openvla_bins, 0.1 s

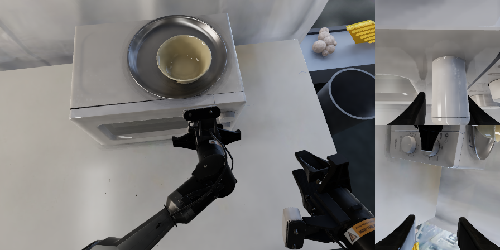R 210 76 442, -20 -53 82, -15 -81 -56, 40. L 43 2 641, -5 -41 91, 99 -10 1, 32. Camera 785, 0 -34 -94

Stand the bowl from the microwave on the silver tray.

128 128 128 128 128 128 102 127 128 128 127 128 129 141
